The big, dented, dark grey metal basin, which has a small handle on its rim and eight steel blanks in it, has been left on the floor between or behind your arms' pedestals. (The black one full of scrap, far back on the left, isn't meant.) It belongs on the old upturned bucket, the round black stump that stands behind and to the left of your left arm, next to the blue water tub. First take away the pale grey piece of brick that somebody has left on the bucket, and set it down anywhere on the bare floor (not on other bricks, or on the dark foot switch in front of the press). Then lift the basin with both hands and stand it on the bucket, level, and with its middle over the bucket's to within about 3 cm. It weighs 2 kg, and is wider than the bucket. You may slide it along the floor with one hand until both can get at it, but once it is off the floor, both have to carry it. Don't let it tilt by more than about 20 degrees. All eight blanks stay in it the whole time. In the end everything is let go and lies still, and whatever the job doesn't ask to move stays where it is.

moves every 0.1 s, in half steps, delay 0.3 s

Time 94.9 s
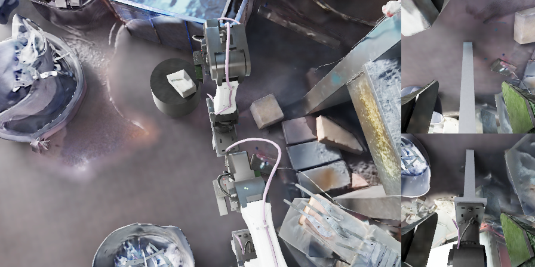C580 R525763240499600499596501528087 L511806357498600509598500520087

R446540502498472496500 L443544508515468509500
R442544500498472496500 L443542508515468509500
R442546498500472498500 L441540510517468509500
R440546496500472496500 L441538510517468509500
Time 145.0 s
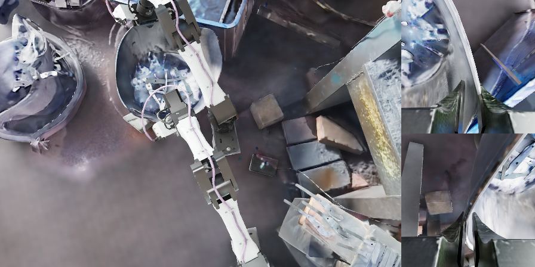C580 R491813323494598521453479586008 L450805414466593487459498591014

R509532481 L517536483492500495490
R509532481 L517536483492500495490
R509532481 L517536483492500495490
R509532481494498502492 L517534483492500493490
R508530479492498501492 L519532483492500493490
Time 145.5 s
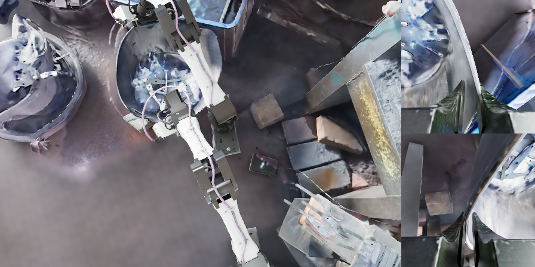C580 R491814323494598521453479586008 L450806414465593487459497591015

R506526478492498501492 L521530486493500491490
R506524478490498503492 L521528486493502489490
R506524478490498503492 L521526486493500489490
R506524478490498503492 L521526486493500489490
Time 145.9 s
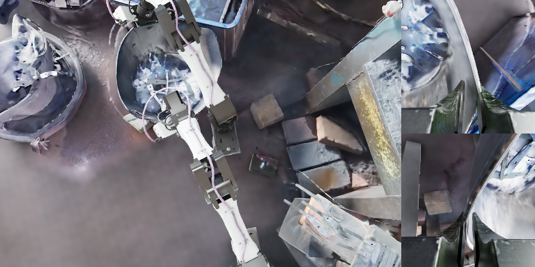C580 R491815324495597523453477585008 L449806414463592487458496591015

R506524478490498503492 L521524486493500489490
R506524478490498503492 L519522485493500489490
R506524478490498503492 L523520486495502490490
R504522478488498503492 L525518488495502490490
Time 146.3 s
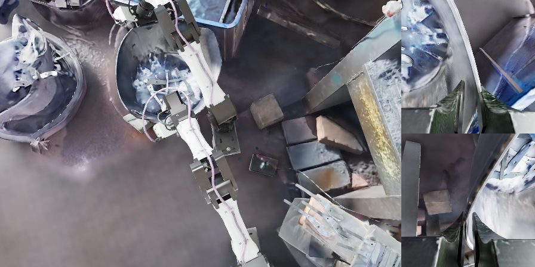C580 R491815324495597524453477585008 L448807414463592487458496591015

R504522478488498503492 L527516490495502490490
R503520480488498503492 L525516490495502490490
R504520478488498503492 L525516490495502490490
R503520480488498503492 L525516490495502490490
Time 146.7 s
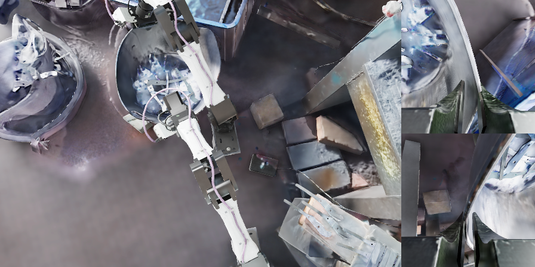C580 R491815324495597524452477585009 L448807413463592486457496590015

R504520478488498503492 L525516490495502490490
R504520478488498503492 L525516490495502490490
R504520478488498503492 L525516490495502490490
R503520480488498503492 L525516490495502490490
R504520478488498503492 L525516490495502490490
R499512488494498502528 L510508495496502496521
R494502500500498500528 L498500502500500500521
R490502499500496498522 L498500500500500500518
R456498499502482500500 L505496486492504495500
R444498492502478500500 L507496486492504493500
R442498492500478500500 L507494486492504493500
R445484488500478500500 L513482489492504493500
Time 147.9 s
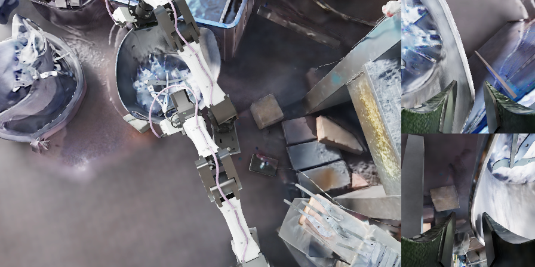C580 R498815325498597523461478589036 L447808415461591488455493589036

R445472486500478500500 L519468491492504493500
R451450480500478502500 L527450492492504493500
R450432476500478504500 L534430497494506494500
R450404470500478504500 L544404497492506493500
R450386466500480504500 L552380500492506493500
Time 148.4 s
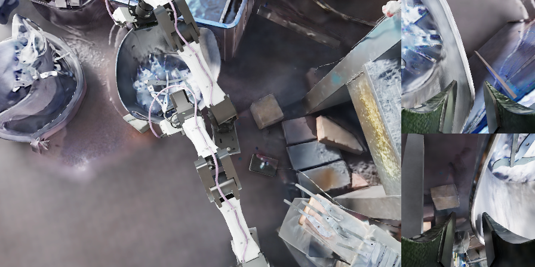C580 R498814324500597524460478589036 L447808415461591488454493589036

R446410474500478506500 L544384497494506494500
R441440486501478508500 L535400487494506494500
R436470495503478510500 L525414482495506492500
R436482497503476510500 L524420480495506492500
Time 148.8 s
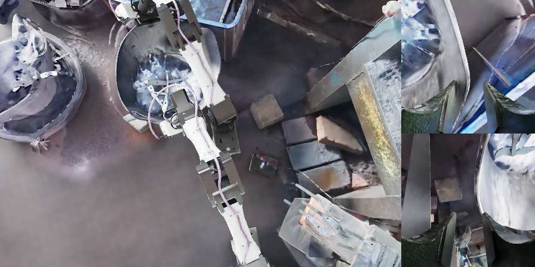C580 R500802320502597522461480590036 L451803419460591488454492589036

R434482501503476510500 L522424478493508491500
R434482501505476510500 L524426478493508491500
R438480503505478510500 L524432476493508491500
R451480506505482510500 L524448474491508489500
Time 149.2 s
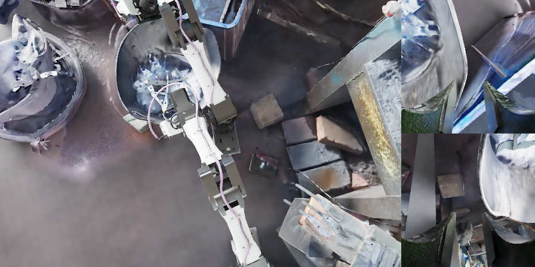C580 R501801320503598521461482590036 L451801419460591488454491588036

R469482512505488510500 L522476468487506489500
R485484515505494508500 L521502463483504489500
R493490514506496506500 L519518463483502491500
R497496510 L512518473486502493500
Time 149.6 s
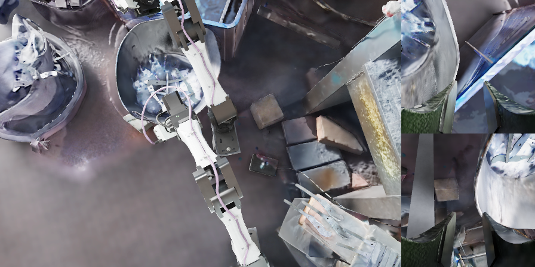C580 R493800318499598521453481586036 L451790421459591493456487589036

R499498510 L507516482490500495500
R504502506 L503514488494500498500
R506504502 L500514494
R506504500 L498512498
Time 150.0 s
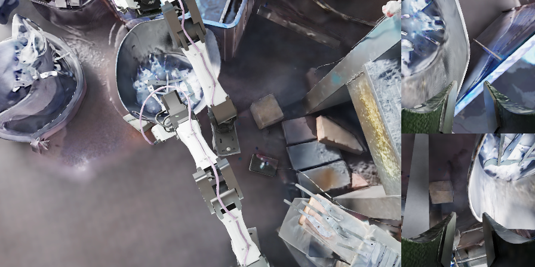C580 R492799319496597523452478585036 L454791417462592488457494590036

R506504500 L498512498
R504504498 L498512498
L498512498
L498512498
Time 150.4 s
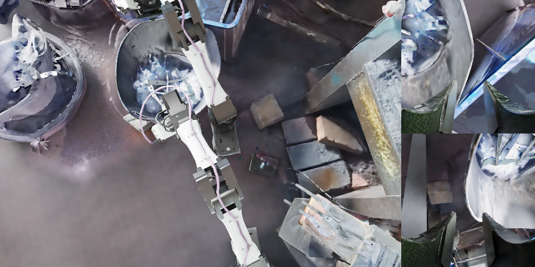C580 R492799320496597523452477585036 L454791417463592488457495590036

L498512498
L498512498
L500510498
L500510498
L500510500
L498508502
L498504502
hold
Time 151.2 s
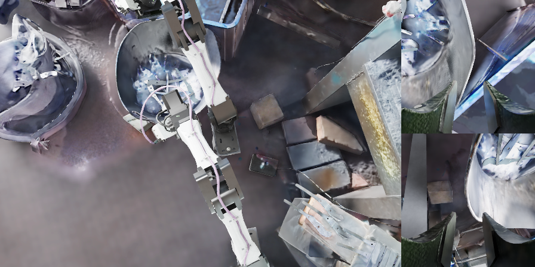C580 R492799320496597523452477585036 L454791416463592487457496590036

L498498502
L498496502
L498496502
hold
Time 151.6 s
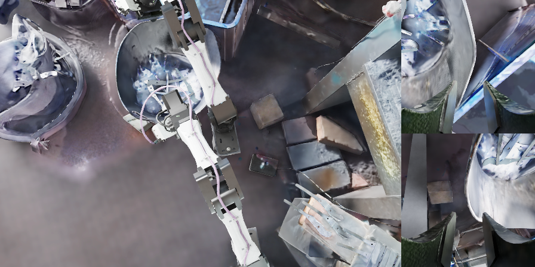C580 R492799320496597523452477585036 L454792416463592487457496590036

hold
hold
hold
hold
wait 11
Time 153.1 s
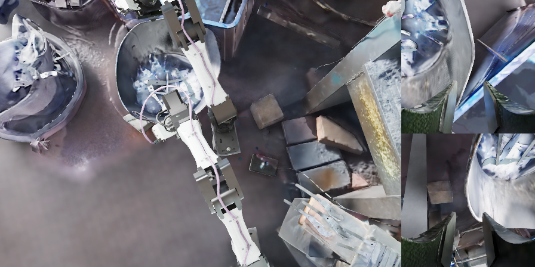C580 R492799320496597523452477585036 L454792417463592487457495590036

done
